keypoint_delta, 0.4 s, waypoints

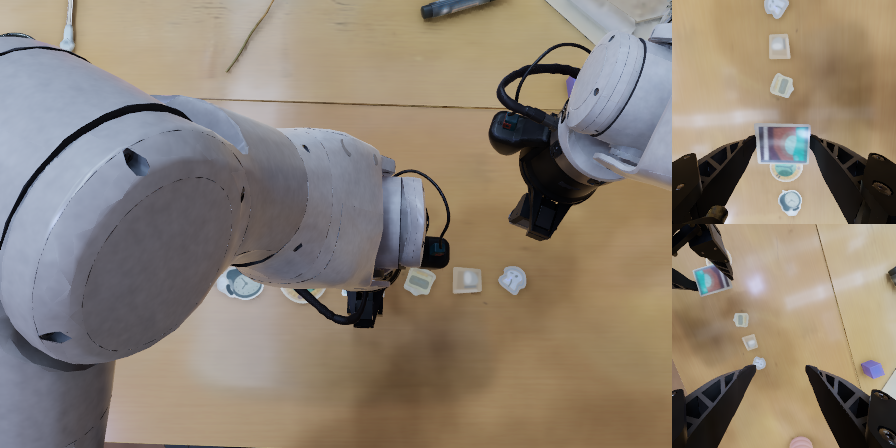R 209 706 197, -11 99 0, 35 4 94, 62. L 34 788 127, 6 100 -2, -5 -2 -100, 60. Camera 858, 0 97 23, 100 0 0

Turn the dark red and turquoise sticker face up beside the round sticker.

R500506505521505495523500503 L511532497489500511481500490
